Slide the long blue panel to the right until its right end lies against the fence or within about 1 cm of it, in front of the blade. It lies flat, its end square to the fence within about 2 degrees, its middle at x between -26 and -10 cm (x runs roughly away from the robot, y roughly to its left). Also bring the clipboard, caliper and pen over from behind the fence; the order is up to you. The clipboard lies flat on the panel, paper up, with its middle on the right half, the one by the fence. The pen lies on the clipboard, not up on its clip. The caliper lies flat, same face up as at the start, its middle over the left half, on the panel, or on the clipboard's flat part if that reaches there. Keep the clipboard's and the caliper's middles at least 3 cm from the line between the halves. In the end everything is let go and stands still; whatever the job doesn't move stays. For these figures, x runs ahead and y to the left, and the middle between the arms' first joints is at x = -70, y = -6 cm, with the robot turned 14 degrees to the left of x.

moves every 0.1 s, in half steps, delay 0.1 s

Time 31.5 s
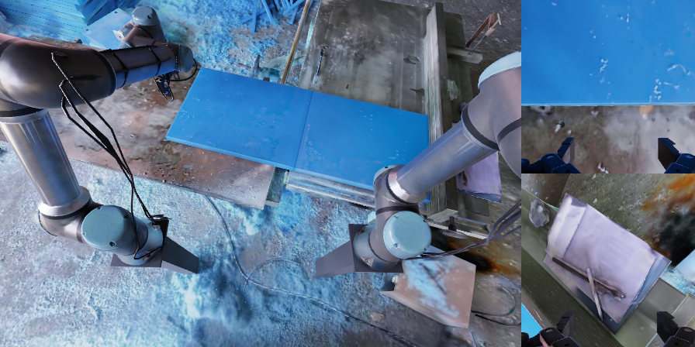C564 R720678334486588545526547416088 L419708449500600500472500404088

R512560497532486523500
R516580495547482530500
R523596492563484535500
R531608487575488538500
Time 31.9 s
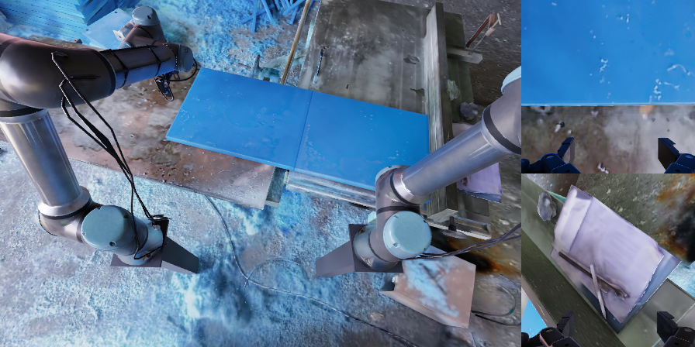C564 R721685334476581554525559423088 L419708449500600500472500404088

R541614482587496535500
R550618476593506532500
R559620467595516528500
R565622460592528522500
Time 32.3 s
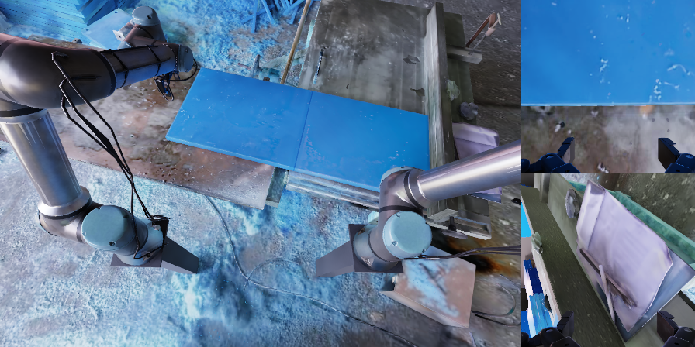C564 R726700331462549579515587453088 L419708449500600500472500404088

R568622454586536517500
R566618450575542514500
R562610451563542511500
R550596456549538508500
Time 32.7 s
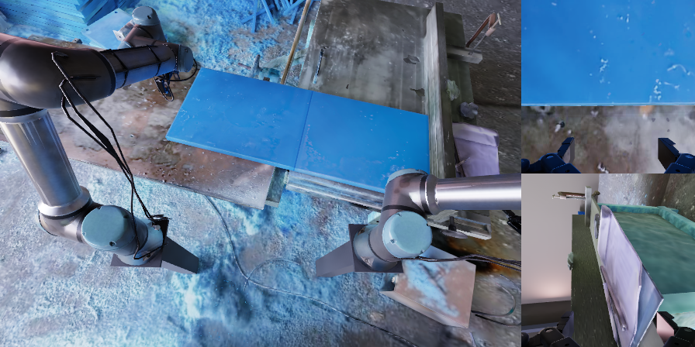C564 R734713327471519594504598482088 L419708449500600500472500404088

R537574467535530505500
R524550478522520504500
R513530487512512501500
R507516493506506501500
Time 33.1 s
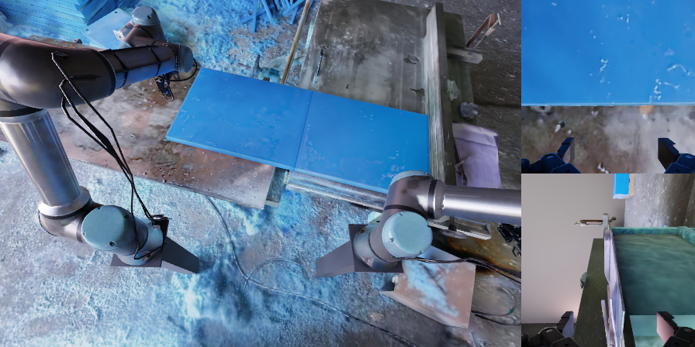C564 R739722322483502599500600498088 L419708449500600500472500404088

R504508498
hold
hold
hold
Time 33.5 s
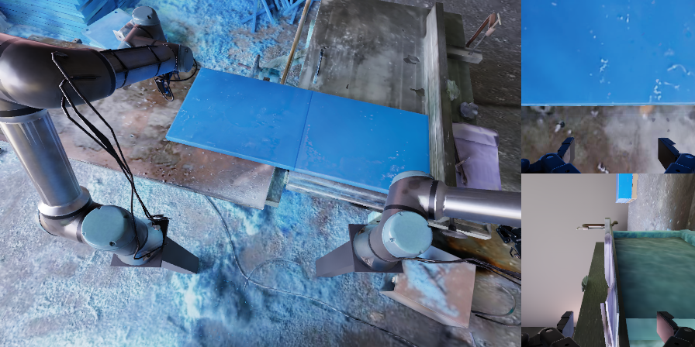C564 R739724322485500599500600500088 L419708449500600500472500404088

hold
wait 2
R497500510500500500460
R496500522500502500460
R495500535500502500460
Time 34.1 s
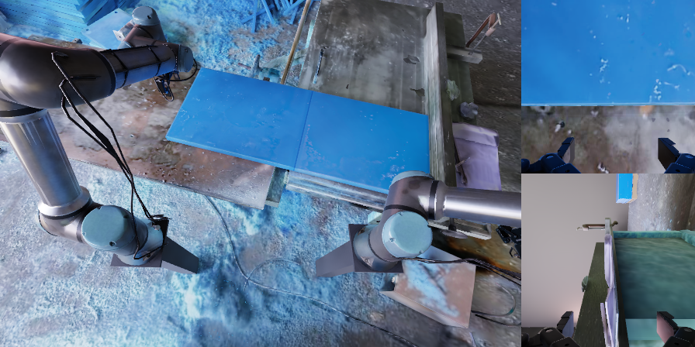C564 R739724322485500599499600500088 L419708449500600500472500404088

R494500545
R494498549500502498460
R494498549500502498468
R494498549500502498483
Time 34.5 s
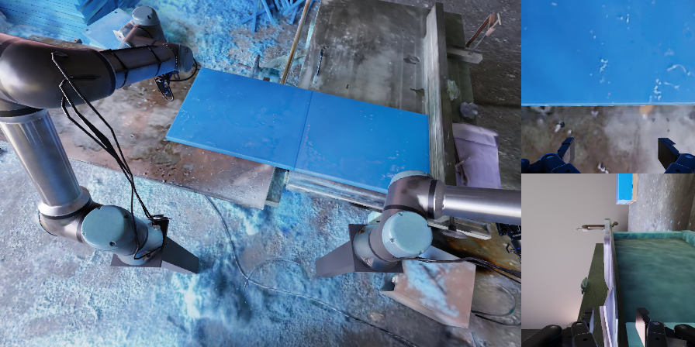C564 R739724327486500599499600500048 L419708449500600500472500404088

R494498543500502498484
R493498541500502500488
R495500539
R495500537
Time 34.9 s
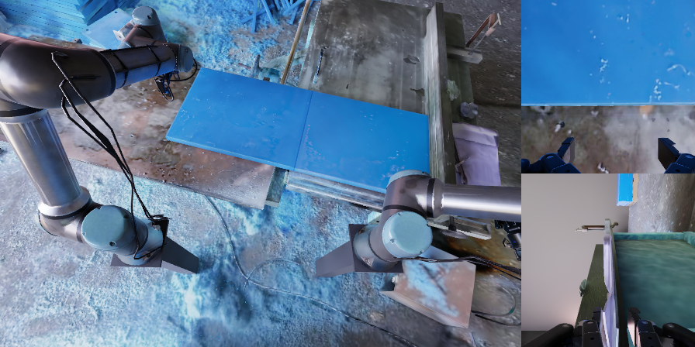C564 R738724332488499599499600501032 L419708449500600500472500404088

R495498535
R497498530
R496498528
R496498524
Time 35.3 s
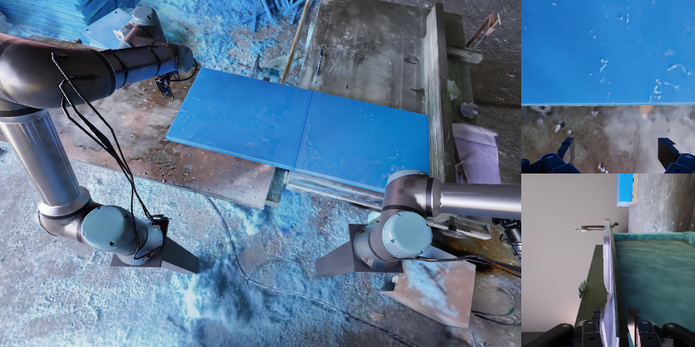C564 R738725336488499599499600501032 L419708449500600500472500404088

R496498522
R498498520
R498498518
R498498518
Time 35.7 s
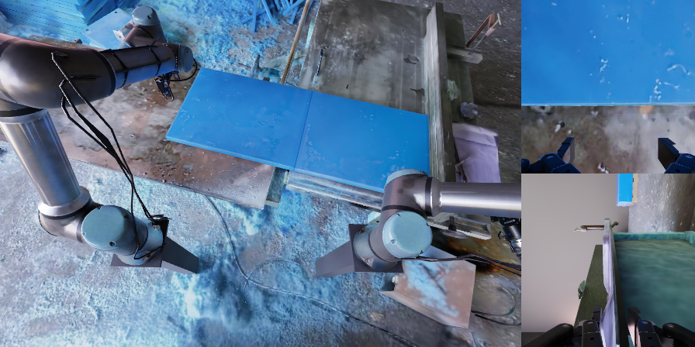C564 R737725339488499599499600501032 L419708449500600500472500404088

R497498516498502498500
R497498514
R499496512
R499496512
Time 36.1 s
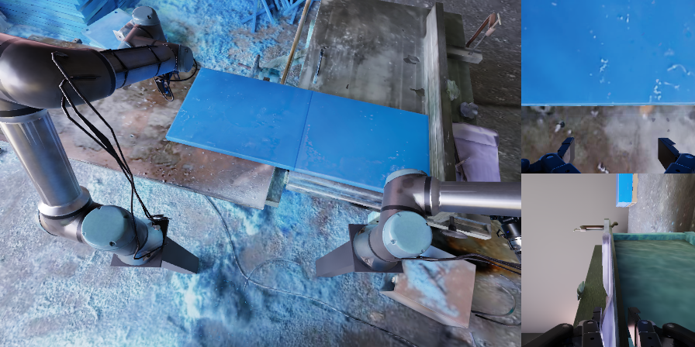C564 R737725340488500599499600500032 L419708449500600500472500404088

R499496510
R499496510
R499498510
R499498510
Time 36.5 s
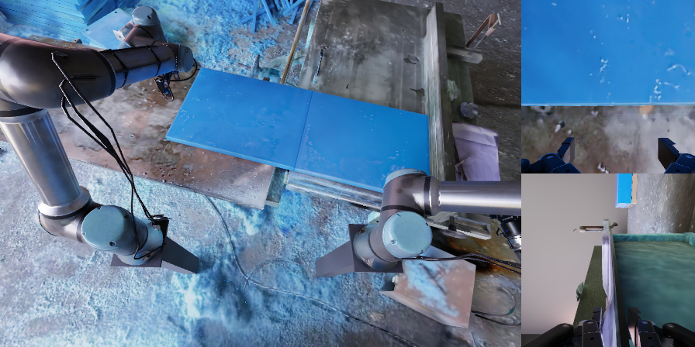C564 R737725341489500599500600500032 L419708449500600500472500404088

R499498510
R499498510
R499498510
R497498510
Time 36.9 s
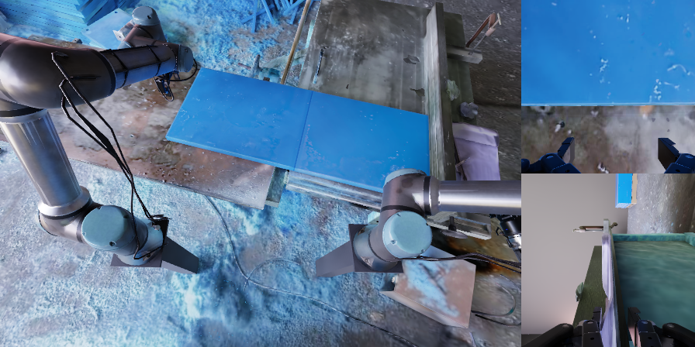C564 R737725342489500599500600500032 L419708449500600500472500404088

R497496510
R499496508
R499496506
R500496504
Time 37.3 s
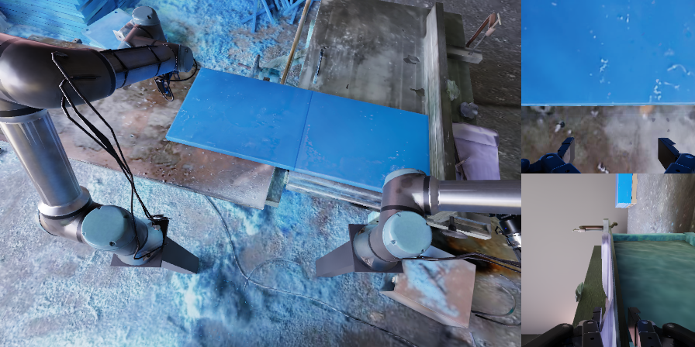C564 R737725343489500599500600500032 L419708449500600500472500404088

R500498504
R500498502
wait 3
R498498500500500500469
R498500500500500500469
R500500500502500500469
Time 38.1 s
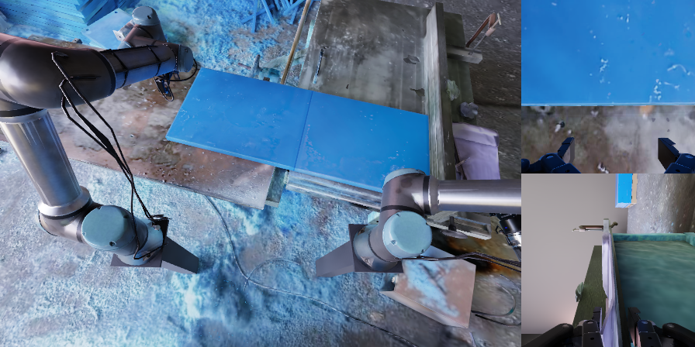C564 R737725344489500599500600500032 L419708449500600500472500404088

hold
R500500500502500500477
R500502500500500500492
R500502500500500502493
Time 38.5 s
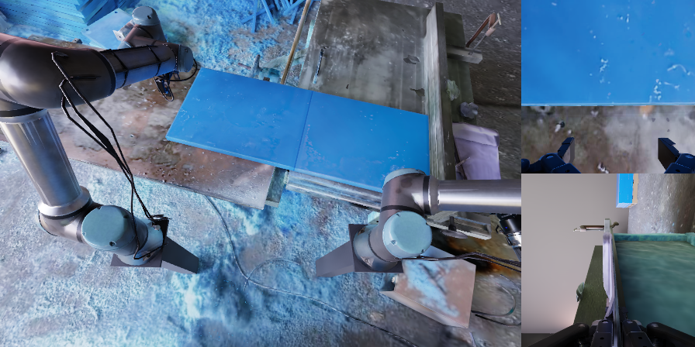C564 R737724344489500599500600500008 L419708449500600500472500404088

R500502500500500502493
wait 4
R502488500
R502476500
R504464498
R506454497
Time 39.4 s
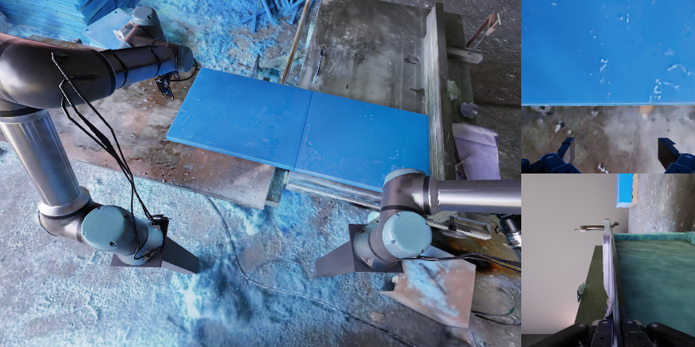C564 R737724344489499599499600500008 L419708449500600500472500404088

R508450497
R508448497
R506460497
R504472500
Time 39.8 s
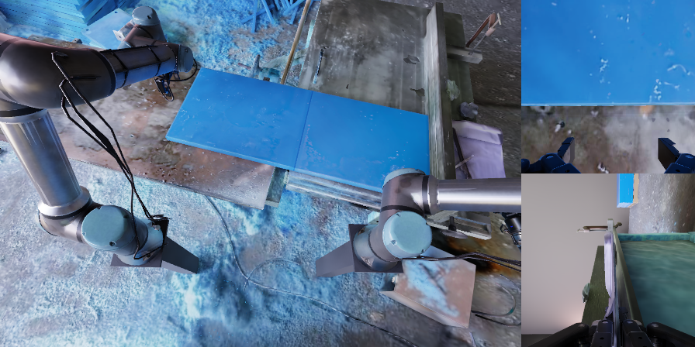C564 R737719344489499599499600500008 L419708449500600500472500404088

R502482500
R502488500
R502492500
R502494500
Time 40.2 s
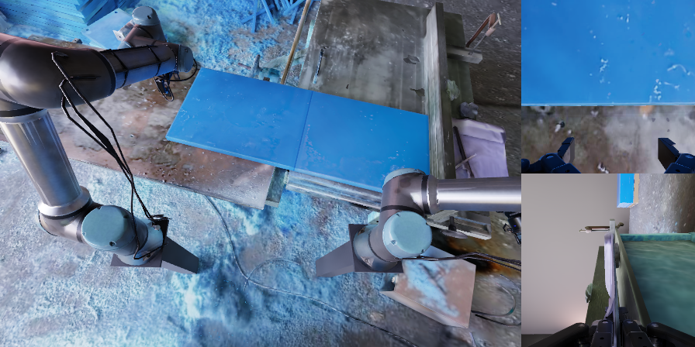C564 R738717344489499599499600500008 L419708449500600500472500404088

R502496500
hold
hold
R506476497
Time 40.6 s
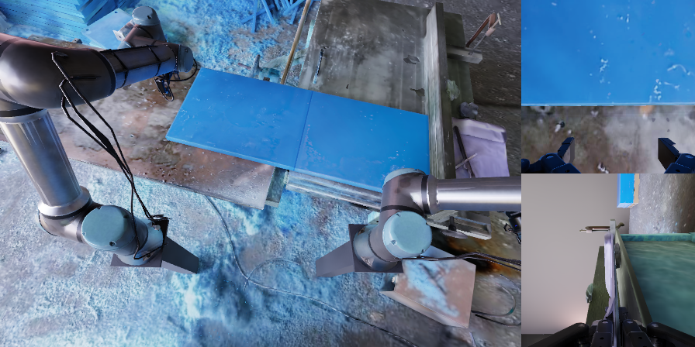C564 R738716344489500599499600500008 L419708449500600500472500404088

R518414494
R527336492
R529264491
R523296492
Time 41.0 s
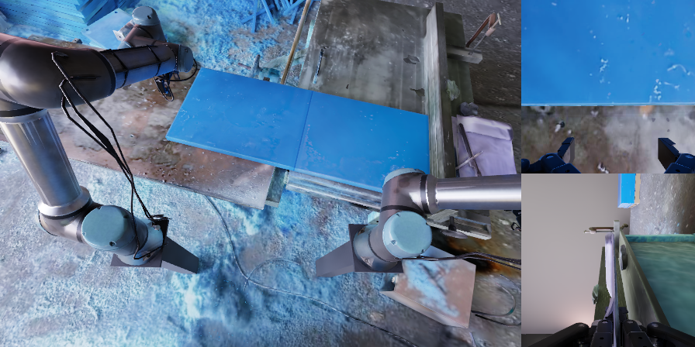C564 R740707343489500599500600500008 L419708449500600500472500404088

R514284497
R504322500
R500370500
R498416500
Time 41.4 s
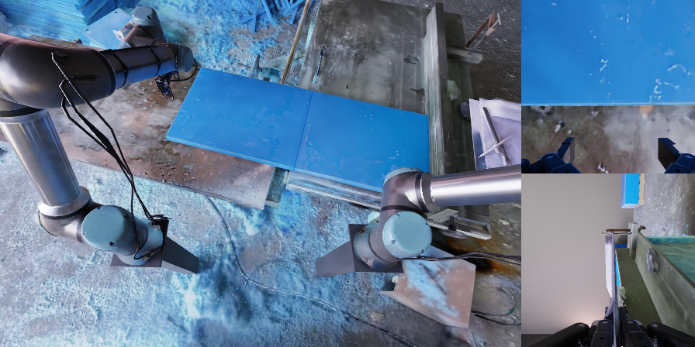C564 R742679342489500599500600500008 L419708449500600500472500404088

R498456500
R500480500
R500494500
hold
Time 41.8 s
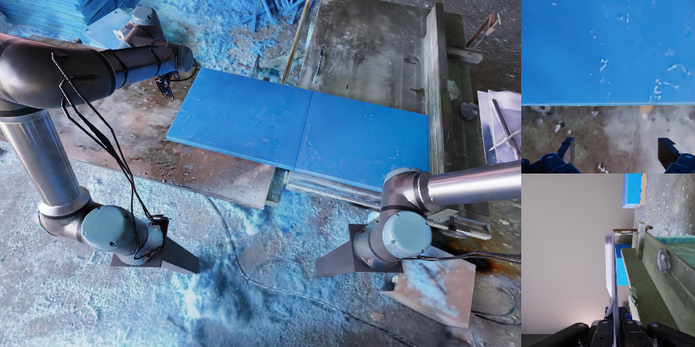C564 R742673342489500599500600500008 L419708449500600500472500404088

R500508500
R500510500
R500510500
R500508500
R500508500
